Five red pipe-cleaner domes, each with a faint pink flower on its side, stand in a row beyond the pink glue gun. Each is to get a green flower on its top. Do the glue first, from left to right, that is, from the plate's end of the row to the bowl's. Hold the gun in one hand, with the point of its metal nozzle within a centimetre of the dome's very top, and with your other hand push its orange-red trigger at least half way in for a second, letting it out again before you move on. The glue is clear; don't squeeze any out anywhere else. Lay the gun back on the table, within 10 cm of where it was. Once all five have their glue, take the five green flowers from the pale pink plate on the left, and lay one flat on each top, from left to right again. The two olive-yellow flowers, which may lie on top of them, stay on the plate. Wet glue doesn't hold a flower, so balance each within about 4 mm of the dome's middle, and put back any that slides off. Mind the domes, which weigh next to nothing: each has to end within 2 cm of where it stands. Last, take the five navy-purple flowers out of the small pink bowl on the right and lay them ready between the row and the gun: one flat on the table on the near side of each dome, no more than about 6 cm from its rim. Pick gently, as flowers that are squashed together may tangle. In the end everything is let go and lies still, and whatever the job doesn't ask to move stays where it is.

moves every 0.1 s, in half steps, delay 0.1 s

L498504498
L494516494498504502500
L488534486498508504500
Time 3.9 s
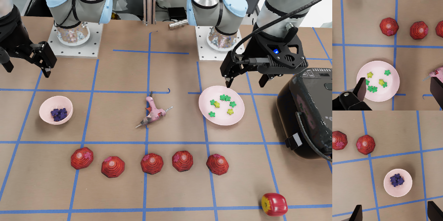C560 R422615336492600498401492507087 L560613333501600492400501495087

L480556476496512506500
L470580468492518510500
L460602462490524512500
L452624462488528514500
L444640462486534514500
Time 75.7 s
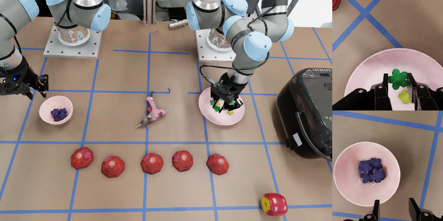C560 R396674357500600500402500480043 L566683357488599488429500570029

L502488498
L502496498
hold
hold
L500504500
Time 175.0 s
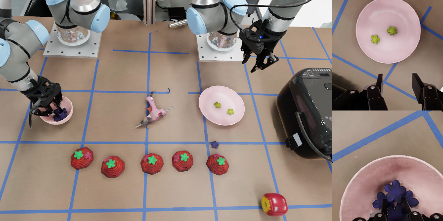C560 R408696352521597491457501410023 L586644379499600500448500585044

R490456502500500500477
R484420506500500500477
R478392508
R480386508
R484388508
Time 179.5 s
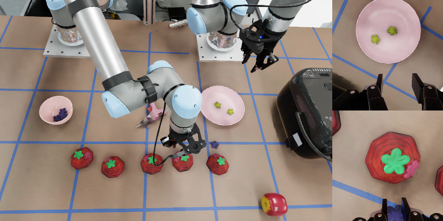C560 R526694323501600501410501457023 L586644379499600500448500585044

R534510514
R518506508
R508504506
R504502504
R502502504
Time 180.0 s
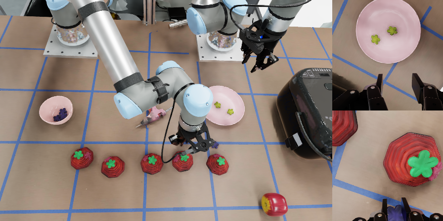C560 R532696325500600500409501459022 L586644379499600500448500585044

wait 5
R500502500
R500506500
R500508500
R500508500
R500508498
R500508498
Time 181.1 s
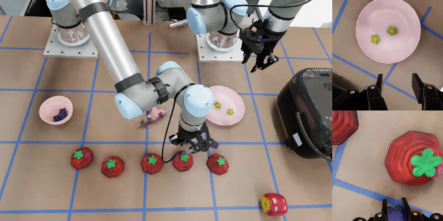C560 R532697325500600501409501459022 L586644379499600500448500585044

R500508498
R500508498
R500508500
R500508500
R500508500
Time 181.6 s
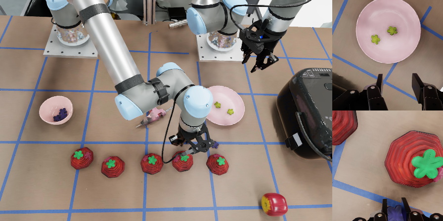C560 R532698325500600501409501459022 L586644379499600500448500585044

R500508500
R500508498
R500508498
R500506498
R500504500
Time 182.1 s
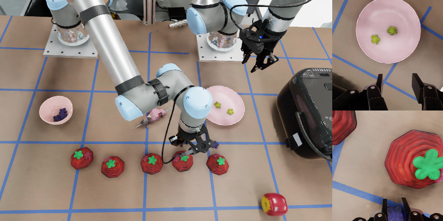C560 R532699325500600501409501459022 L586644379499600500448500585044

hold
hold
R500502500500500500522
R500502500500500500522
R498484500500500500522
R496466500500500500522
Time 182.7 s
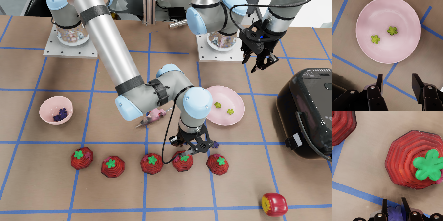C560 R532699325500600501409501459026 L586644379499600500448500585044

R490450502500500500517
R486434502
R486444500
R490460498
R492476500
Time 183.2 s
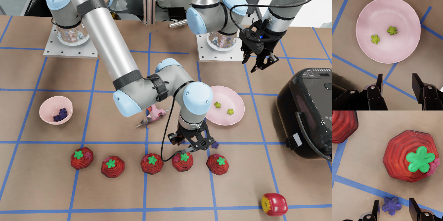C560 R531694325500600501409501459044 L586644379499600500448500585044

R496484498
R496490498
R498492498
R498494498
R500496500
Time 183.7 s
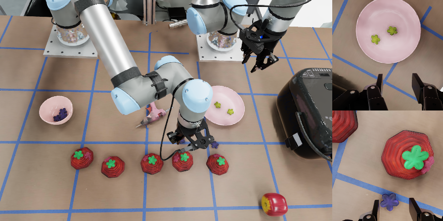C560 R530692325500600501409501459044 L586644379499600500448500585044

hold
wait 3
R492500498
R470496490500498500500
R434490480500494500500
R390482468500490500500
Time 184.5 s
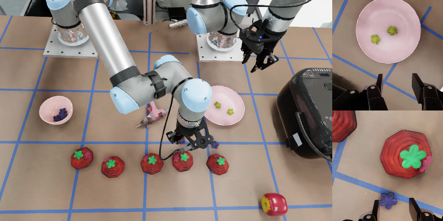C560 R529691325500600501409501458044 L586644379499600500448500585044

R346476460500486502500
R304470458502482502500
R266468462502478502500
R234466474504476500500
R290474484502480500500
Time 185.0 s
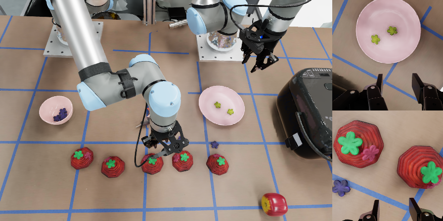C560 R505687320500600502413500451044 L586644379499600500448500585044

R276474500502478500500
R264476518502476498500
R238476536504472498500
R290482534504478498500
R284486552504476498500
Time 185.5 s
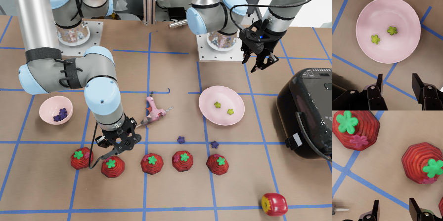C560 R469683320500600503419502441044 L586644379499600500448500585044

R284488570504476498500
R276492590502474498500
R278496606502472496500
R292500618502472496500
R316504620502474496500
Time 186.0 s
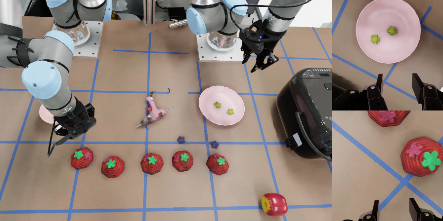C560 R435681331500600505428504431044 L586644379499600500448500585044

R344506616502476496500
R374508606502480496500
R404508588502484496500
R432508566500488498500
R458506542500492498500
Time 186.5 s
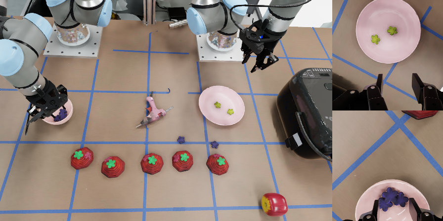C560 R413682347502600507437506423044 L586644379499600500448500585044

R476504524
R488502512
R494500504
hold
hold
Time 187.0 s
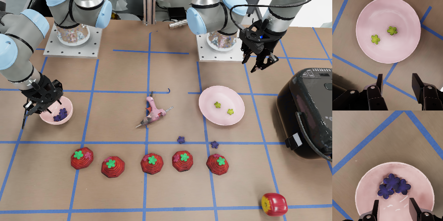C560 R409683351502600507439507421044 L586644379499600500448500585044

hold
hold
hold
R502510498504504504483
R504518498506508508483
R504528498510510512483
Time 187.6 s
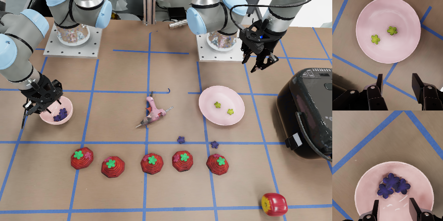C560 R408683351502600507439507421044 L586644379499600500448500585044

R504534500512510512490
R502528500510508510500
R502528502510508510500
R502526504510508510500
R500526504508508510500
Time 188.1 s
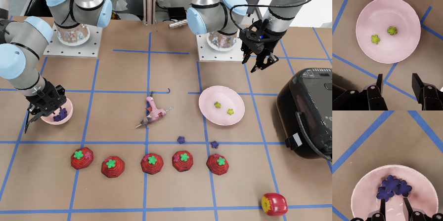C560 R409687351497599512434507425027 L586644379499600500448500585044

R500524504506506508500
R500524504506506506500
R500522502504504504500
R500520502
R500520502
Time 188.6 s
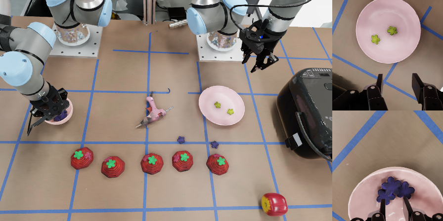C560 R409691352494599515432507427027 L586644379499600500448500585044

R500518502
R500518504
R500516504
R500514504
R500514504
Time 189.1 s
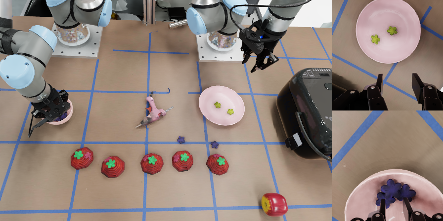C560 R409693352493599515431507428027 L586644379499600500448500585044

R500512504
R500510502
R500510502
R500510502
R500510504
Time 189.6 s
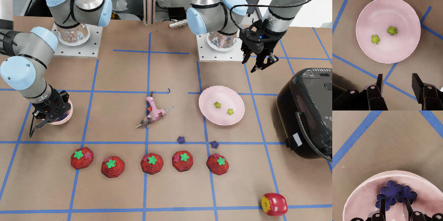C560 R409694352493599515431507428027 L586644379499600500448500585044

R500510504
R500510504
R498510504
R498510504
R498510504
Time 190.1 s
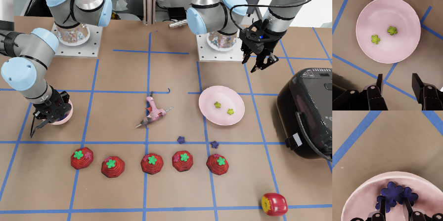C560 R409695352493599515431507428027 L586644379499600500448500585044

R498510502
R500508502
R500506502
R500504502
R500504502
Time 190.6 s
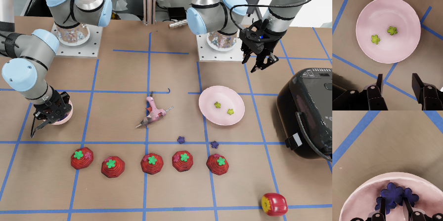C560 R408697352493599515431507428027 L586644379499600500448500585044

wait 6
R500500502500500502473
R500500502502500502473
R500500502502500502473
hold
R504478498500500500477
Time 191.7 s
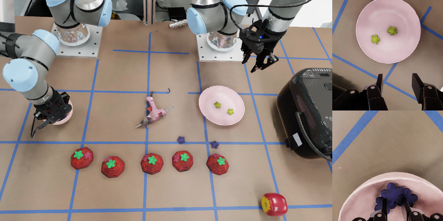C560 R408697352493598516431506428023 L586644379499600500448500585044

R506456494500500500477
R510418488500500500477
R512386480
R516380478
R518384478
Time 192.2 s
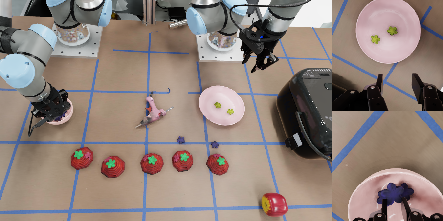C560 R409689351492598516431507428023 L586644379499600500448500585044

R516414484
R512442488
R508466494
R504480496
R504488498
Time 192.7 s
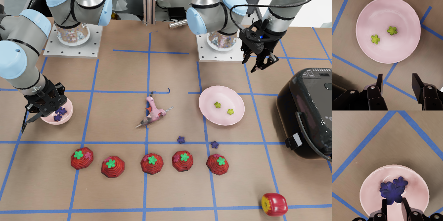C560 R411677349492598516431507428023 L586644379499600500448500585044

R502492498
R502494498
hold
hold
hold
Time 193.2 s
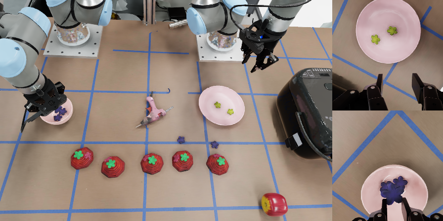C560 R411676349492598516431506428023 L586644379499600500448500585044

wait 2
R516506486
R566514452494500500490
R644530406488500498490
R738550370482500496490
R714544388484500496490
R784562388484500494490
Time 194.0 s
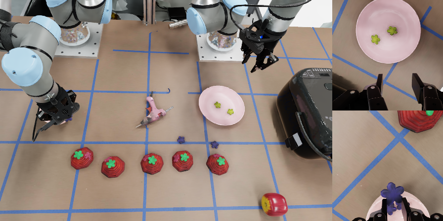C560 R426679339493599512431504427023 L586644379499600500448500585044

R720550424488500496490
R784566434486500492490
R720554458490500494490
R770568472490500492490
R704554486492500492490
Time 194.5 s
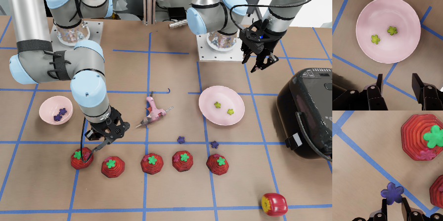C560 R463687327496600504431500427023 L586644379499600500448500585044

R724560500492500492490
R692554510494500492490
R644540510496500494490
R594528510
R550516506
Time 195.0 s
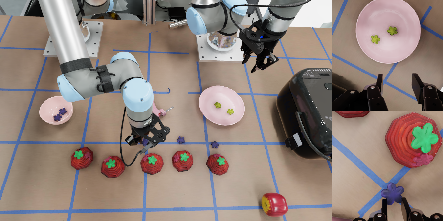C560 R495695326500600501431500427023 L586644379499600500448500585044

R524510502
R510506502
R504504500
R502504500
hold
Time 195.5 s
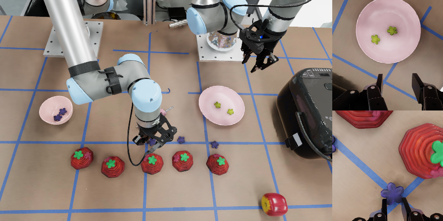C560 R498696327501600500431501427023 L586644379499600500448500585044

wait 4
R498502500
R498504500
R498506500
R498508500
R498510502
R498510502
